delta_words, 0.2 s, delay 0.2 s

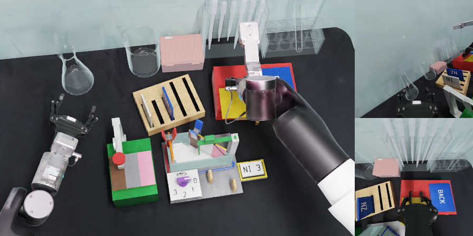R 155 990 562, -3 79 61, 100 -1 6, 29. L -236 955 473, 22 8 97, 90 36 -24, 69. Camera 1084, 0 91 42, 100 0 0

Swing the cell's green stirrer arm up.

R left 7 up 32 near 30 tipaway 8 ccw 1 tipleft 2 close 29
